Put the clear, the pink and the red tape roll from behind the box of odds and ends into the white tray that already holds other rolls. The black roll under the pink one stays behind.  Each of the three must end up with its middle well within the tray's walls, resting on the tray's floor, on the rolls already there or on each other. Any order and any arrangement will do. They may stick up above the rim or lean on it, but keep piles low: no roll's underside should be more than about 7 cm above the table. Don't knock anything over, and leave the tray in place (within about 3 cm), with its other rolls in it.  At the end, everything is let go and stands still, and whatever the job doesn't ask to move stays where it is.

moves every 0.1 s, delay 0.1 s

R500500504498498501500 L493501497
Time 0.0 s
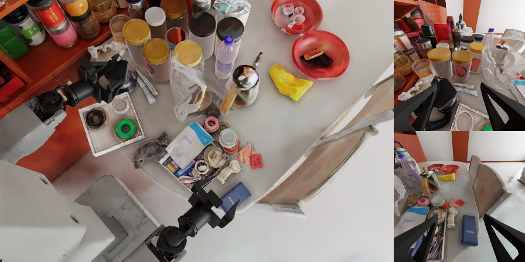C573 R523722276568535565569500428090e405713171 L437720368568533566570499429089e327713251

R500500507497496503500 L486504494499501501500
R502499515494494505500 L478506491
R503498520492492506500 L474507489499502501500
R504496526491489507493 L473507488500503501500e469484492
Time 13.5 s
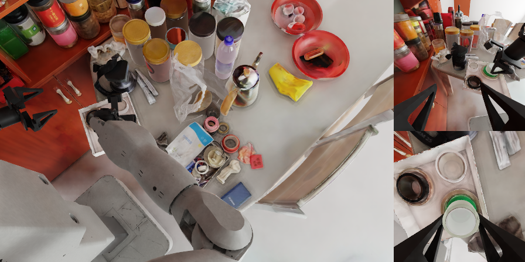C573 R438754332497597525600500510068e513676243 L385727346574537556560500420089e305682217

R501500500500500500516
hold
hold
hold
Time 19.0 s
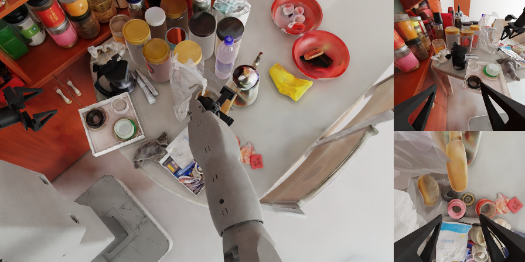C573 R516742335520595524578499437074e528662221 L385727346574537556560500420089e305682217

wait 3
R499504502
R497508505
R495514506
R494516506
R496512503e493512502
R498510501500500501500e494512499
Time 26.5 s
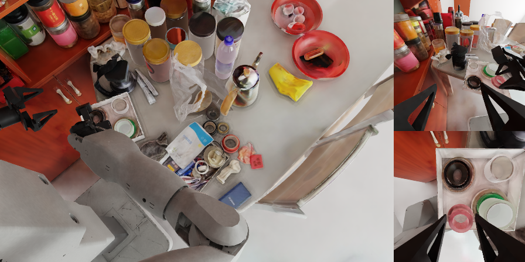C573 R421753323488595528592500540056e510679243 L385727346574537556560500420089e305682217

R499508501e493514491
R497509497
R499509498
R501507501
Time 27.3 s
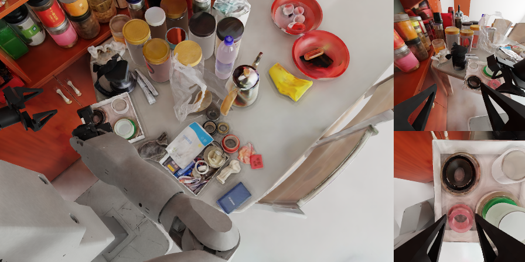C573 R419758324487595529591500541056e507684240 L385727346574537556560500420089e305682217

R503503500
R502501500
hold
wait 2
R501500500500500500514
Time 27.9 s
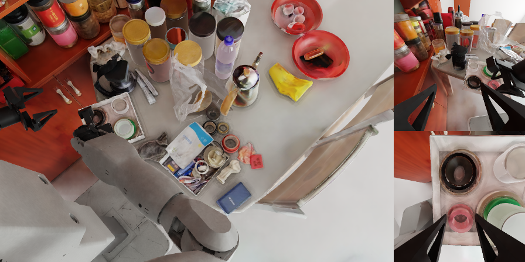C573 R419759324487595529591500540056e506685240 L385727346574537556560500420089e305682217

R501500500500500500513
R500500501500500500510
hold
hold
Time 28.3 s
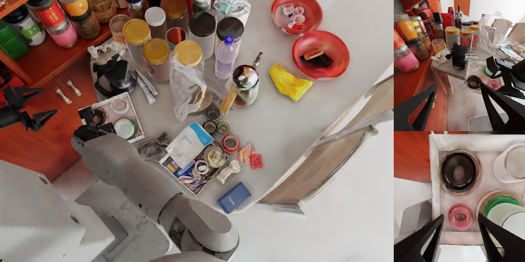C573 R419759324487595528592500540068e507685240 L385727346574537556560500420089e305682217

hold
R501498501
R502497502
R502493502
R503490502
R504484502
R504477503
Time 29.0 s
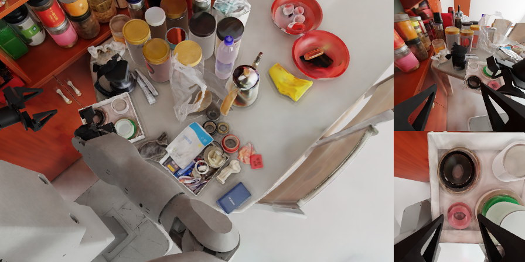C573 R420758324488595527592500540068e508684240 L385727346574537556560500420089e305682217

R504470503
R505468501
R513474500500503500500
R521481499499506500500
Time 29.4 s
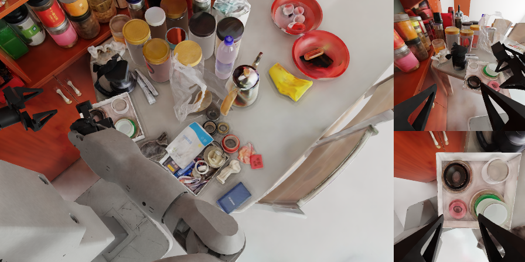C573 R422746325487595528592501539068e511680239 L385727346574537556560500420089e305682217

R532490497498509500500e521477494
R538495496498510500500e523473492
R540493501499510498500
R540494500499510499500
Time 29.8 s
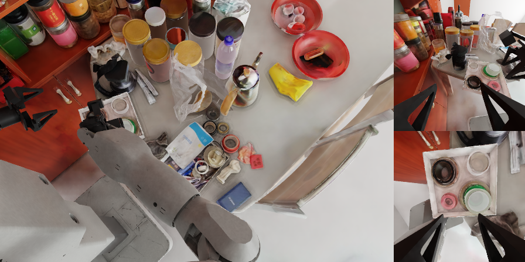C573 R432743323490596526596502530068e516675237 L385727346574537556560500420089e305682217

R537497498498510500500
R539497496498511501500e516483484
R528498497499508500500e513484492
R530494501500507499505
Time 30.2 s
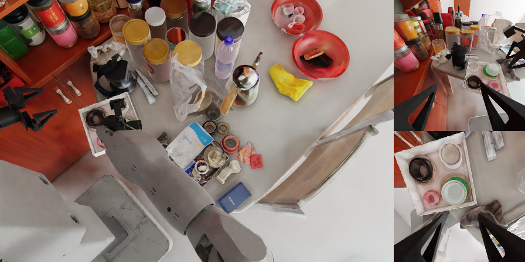C573 R448742322494597525599503515068e522670230 L385727346574537556560500420089e305682217

R533495500499509500505
R538497497498511500500
R530498497498508499500
R529498498498507499500
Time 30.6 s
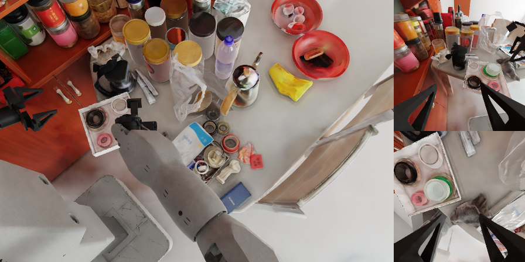C573 R457741321496597523600503505072e525666226 L385727346574537556560500420089e305682217

R532496499499508500500
R539494499499510500500e510485486
R531497498499508500500e509486490
R532496500499508499500
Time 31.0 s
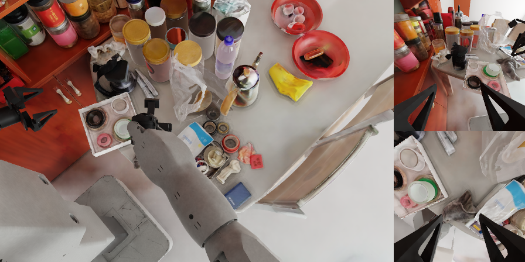C573 R469740321498598522600504494072e528663221 L385727346574537556560500420089e305682217

R533497499498509500500
R538498498498511500500
R528499498499508500500
R531497500499508499500
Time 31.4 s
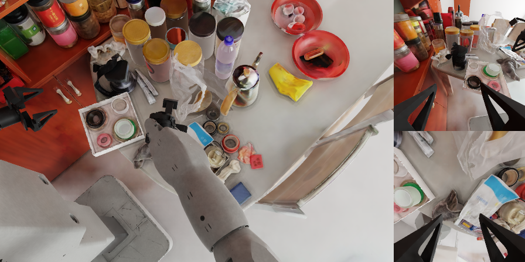C573 R482740319501598519598503482072e531659218 L385727346574537556560500420089e305682217

R533496500499509500500
R539496500498511500500
R530497500499508499500
R531499500499508499506
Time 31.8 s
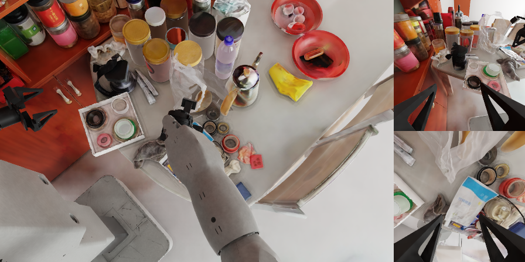C573 R494739319503599516595502470072e532657215 L385727346574537556560500420089e305682217

R533499500498509500506
R537498501498511501500
R531497501499508499500
R530497501499508499500
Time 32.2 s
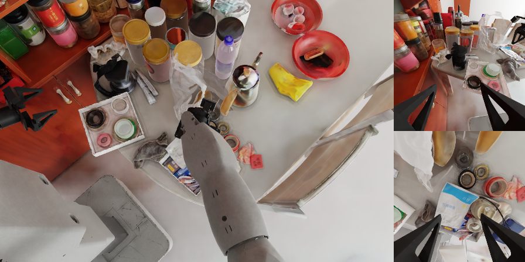C573 R506739320504599514591502459077e533655213 L385727346574537556560500420089e305682217

R532499500498509500500
R537499501498511500500
R529498502499508499500
R527499502500507500500
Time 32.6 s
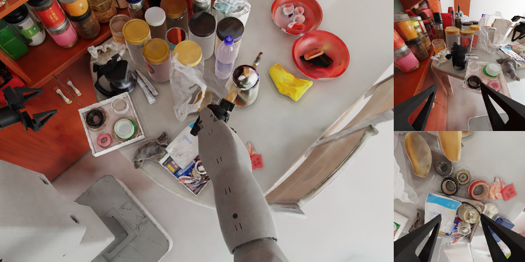C573 R518739320506599510586500449077e533654212 L385727346574537556560500420089e305682217

R526501501499507500500
R526501501499508500500
R520501500499506499500
R512503502500504500500
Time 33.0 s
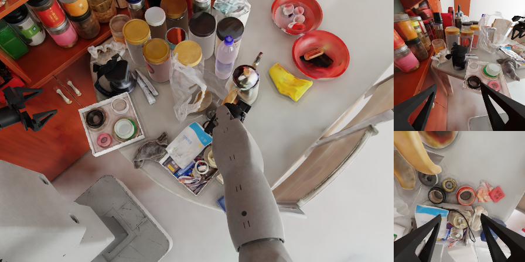C573 R527740319507599508581500441077e533653212 L385727346574537556560500420089e305682217

R510507501499504500500
R508508502500504501500
R508507502500503500500
R501505501
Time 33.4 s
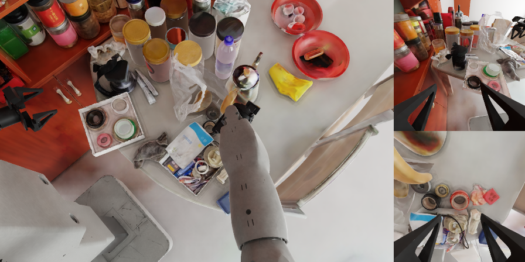C573 R531742319507599508578499437077e533654213 L385727346574537556560500420089e305682217

R498505502500501500500
R499506502
R499508501500501500500
R499508501
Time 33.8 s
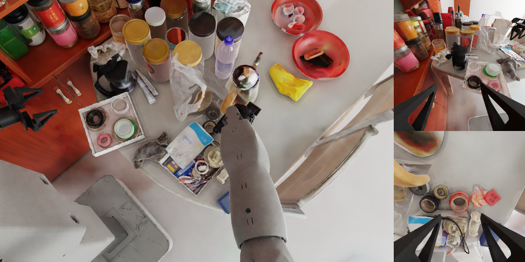C573 R531744320507599508577499436077e533655213 L385727346574537556560500420089e305682217

R499507501500501501500
R498504502
R498501501
R498500501
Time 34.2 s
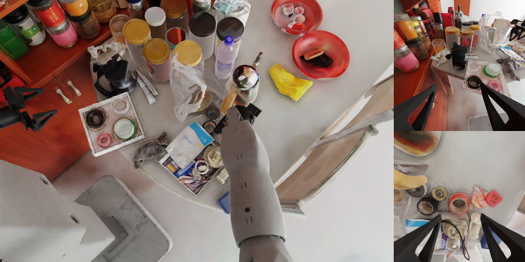C573 R532745320507599508577500436077e532656214 L385727346574537556560500420089e305682217

R498500501e498505500
hold
R498501500
hold
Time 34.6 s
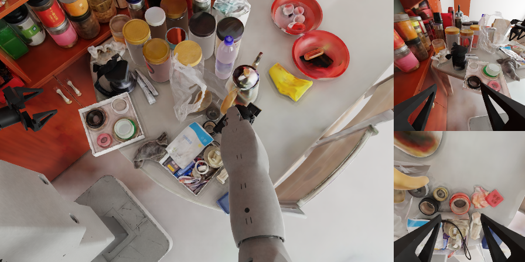C573 R531745320506599508576501435077e532657213 L385727346574537556560500420089e305682217

hold
R500504500500500499505
R499510499500500499505
R497516499
R497520499
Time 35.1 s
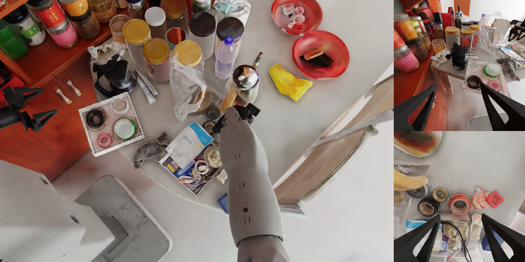C573 R531747320507599509577500436082e532657214 L385727346574537556560500420089e305682217

R499522499
R499520499
R499513499e494513500
R499510500e494513499
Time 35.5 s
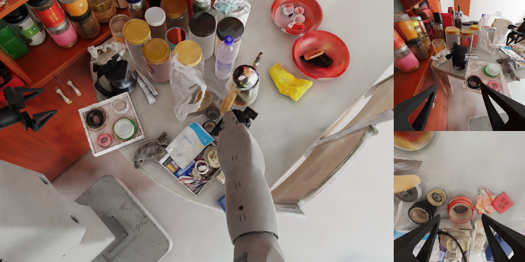C573 R531754320507599508577500436082e530661215 L385727346574537556560500420089e305682217

R499512498
R499511498
R499508500
R499505500
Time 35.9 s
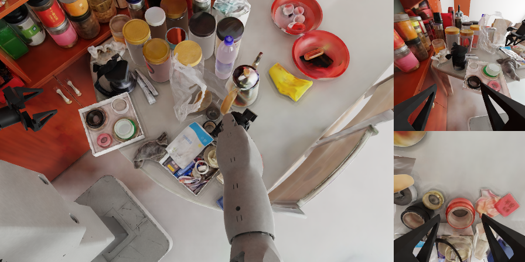C573 R531758320507599509576500435082e528664215 L385727346574537556560500420089e305682217

R500506500
R500507500
R500508499
R499506499499500500492
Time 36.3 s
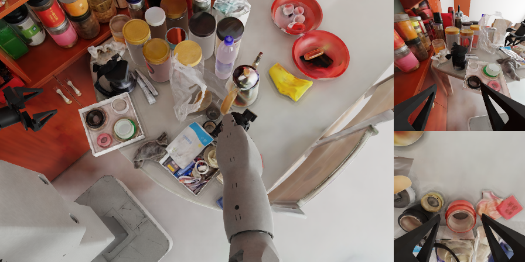C573 R531760321507599509576500435082e528665216 L385727346574537556560500420089e305682217

R499503499499500500492
R500501500500500500485
R500500500500500500485
R500501499500500500485
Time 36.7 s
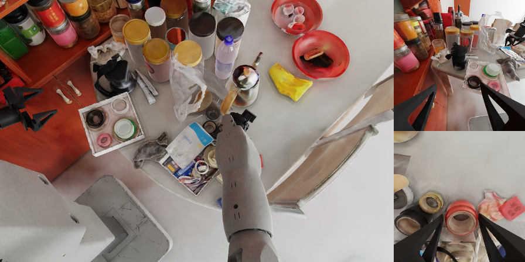C573 R531760321507599508576500435063e528665216 L385727346574537556560500420089e305682217

R500501499500500500485
R500500499500500500492
R500500499500500500492
R500501499500500500492
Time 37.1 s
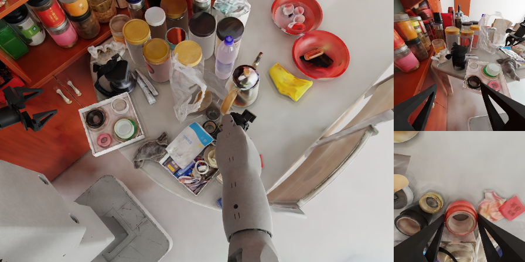C573 R531760321507599508576500435063e528665216 L385727346574537556560500420089e305682217

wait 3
R502499501
R503497503
R504493504
R506489505
R505482505
R506476506
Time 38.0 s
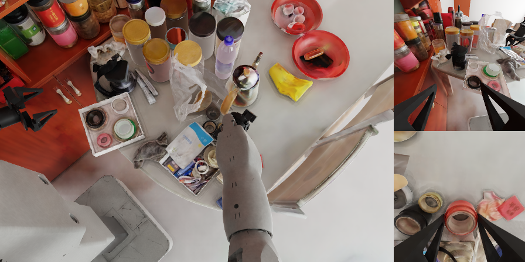C573 R531759320507600507576499435063e528664216 L385727346574537556560500420089e305682217

R505466505501498500490
R503459504501496500490
R501458502501496500490
R499461502501496500490
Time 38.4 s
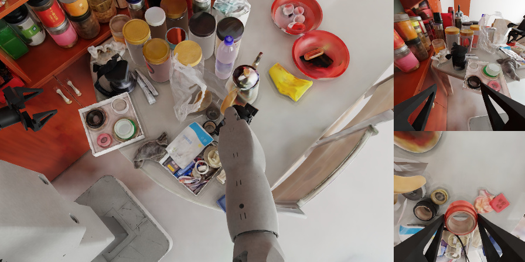C573 R531747321507600507579499439063e530660215 L385727346574537556560500420089e305682217

R485472501501493500490
R476482500501491500490e507483500
R467491499500491500490e505486502
R465494499500491500490
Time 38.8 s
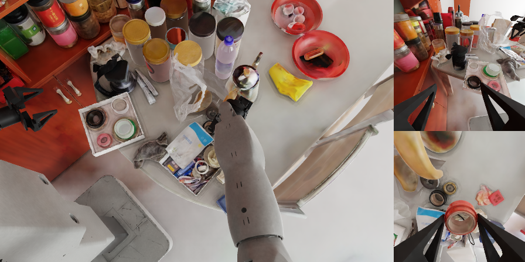C573 R524740321506600508584500446063e533655214 L385727346574537556560500420089e305682217

R467494503501492500490
R464497501501492500490
R463498500501491500490
R459499500500490501490e500497509
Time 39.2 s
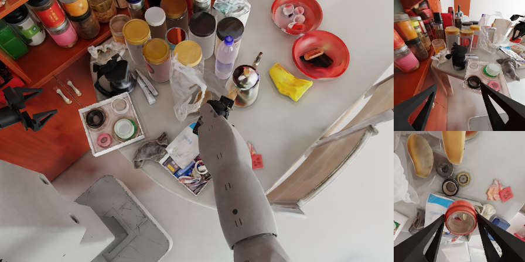C573 R511738321505599510590499457063e533654215 L385727346574537556560500420089e305682217

R472500500500494501490e501495509
R474498503500494500490
R471493507502492499490
R464494507501491499490
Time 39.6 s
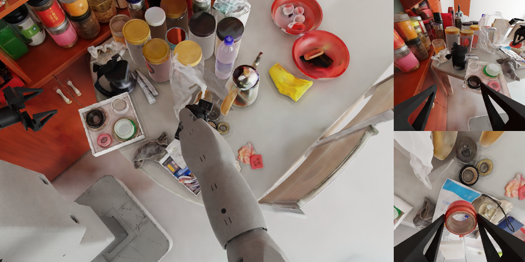C573 R500740319504600508594500465063e533654217 L385727346574537556560500420089e305682217

R471496504501493501490
R471498504500493501490
R469498505500493500490
R463499506500491500490
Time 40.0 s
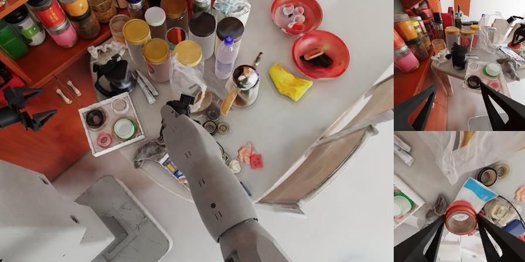C573 R488739321503600509597499475063e531655223 L385727346574537556560500420089e305682217

R472499506500493500490
R472496508501493500490
R470496510501493500490
R464496511501491500490
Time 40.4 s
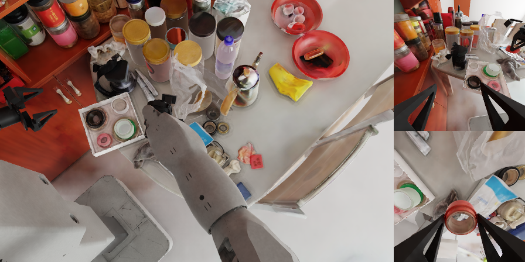C573 R476739323501600510599500485063e529655229 L385727346574537556560500420089e305682217

R473498508501494500490
R472497509501493500490
R470497512500493500490
R465498513500491500490
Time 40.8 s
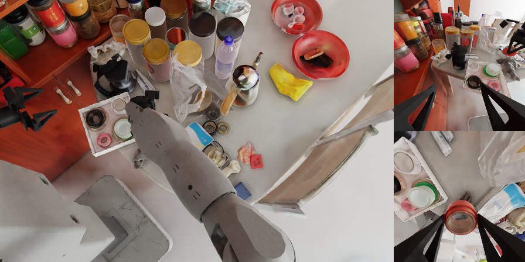C573 R465739325500599510600500493063e527656236 L385727346574537556560500420089e305682217

R473497511501493500490
R473498509501493500490
R470499510500493499490e489497526
R465498512500491499490e486496532
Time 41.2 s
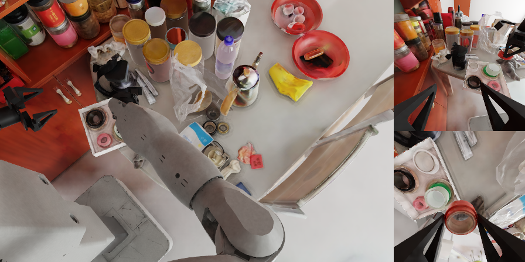C573 R454739328500599510600500503063e523656246 L385727346574537556560500420089e305682217

R460499513500490500490
R467499512501492501490
R475500509500494500490
R486506506500496500490e491498515
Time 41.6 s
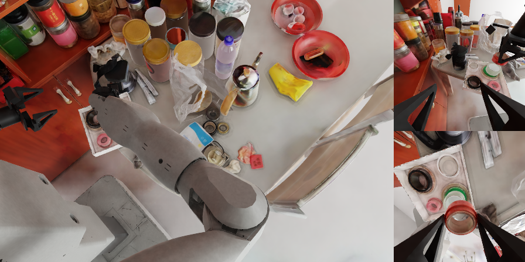C573 R440740332498599511599500515063e518656255 L385727346574537556560500420089e305682217

R491510504e493500510
R496510502
R499507503
R499507502
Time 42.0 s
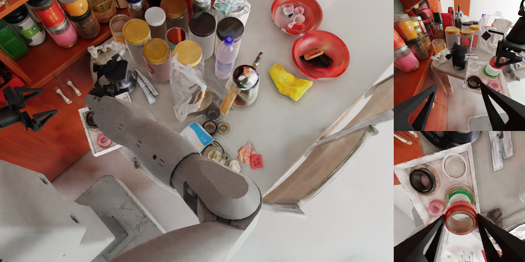C573 R439744332499600510599500517063e515657258 L385727346574537556560500420089e305682217

R498507501
R499506501
R499505501
R499506502
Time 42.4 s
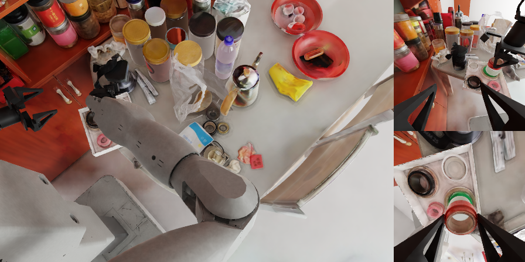C573 R438746333498599510599500516063e515659258 L385727346574537556560500420089e305682217

R499506501
R499503501e498507498
Re499505498
hold
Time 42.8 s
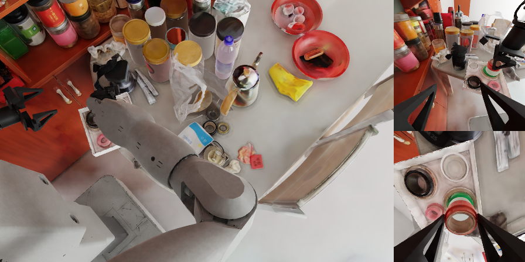C573 R438748333498599510599500516063e514660257 L385727346574537556560500420089e305682217

hold
hold
R500499500500499500522
R500500500500499500522
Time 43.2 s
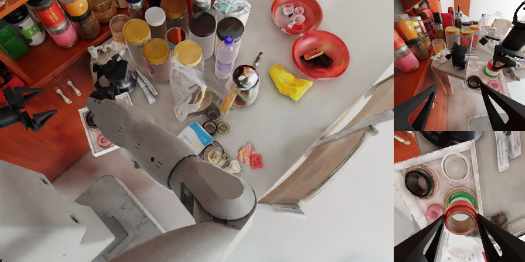C573 R437748333498599510599500517068e514661257 L385727346574537556560500420089e305682217

R501500500500500500516
hold
hold
hold
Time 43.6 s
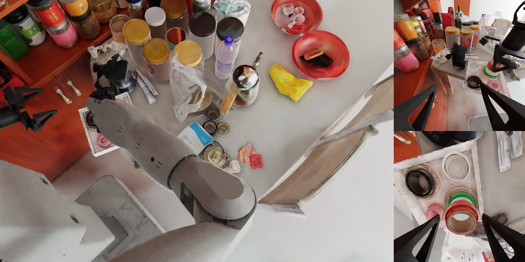C573 R437748333498599510599500517083e514661257 L385727346574537556560500420089e305682217

hold
R501498501
R502497502
R502493502
R503489504
R503482504
R504477503
R505474500
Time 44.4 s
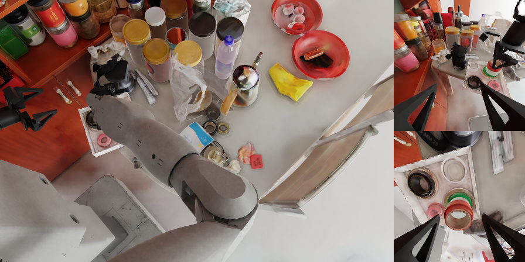C573 R438743334498600510599500517083e515657258 L385727346574537556560500420089e305682217

R507474498
R514478491e515473495
R518483487e517473491
R518487491
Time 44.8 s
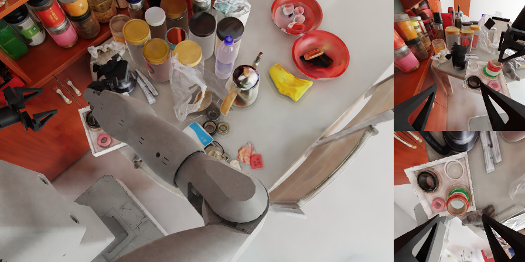C573 R442733332498599510598501518083e519651256 L385727346574537556560500420089e305682217

R516491492500501499505
R511495490500500500505
R509495490
R510496492e508489493
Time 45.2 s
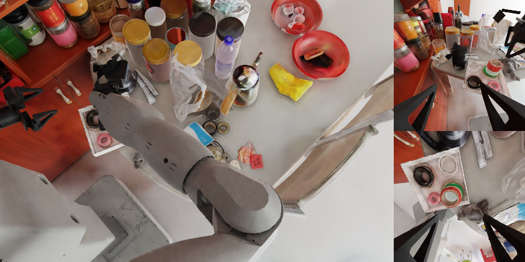C573 R446731329498599511599500517088e523646253 L385727346574537556560500420089e305682217

R510496494e506488495
R507496497
R505496497
R505497496
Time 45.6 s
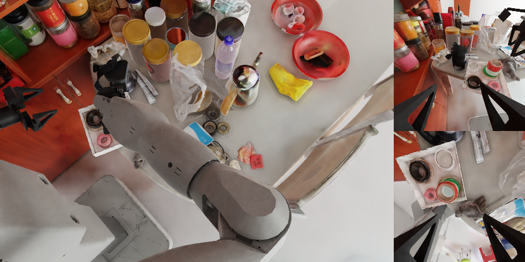C573 R449730326498600510598500517088e525643251 L385727346574537556560500420089e305682217

R506497495
R506497497
R504498498
hold
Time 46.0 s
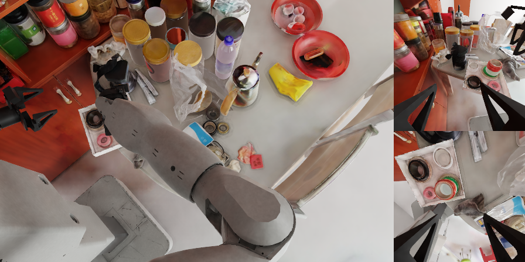C573 R450729325498599510599500517088e526643249 L385727346574537556560500420089e305682217

hold
hold
hold
hold
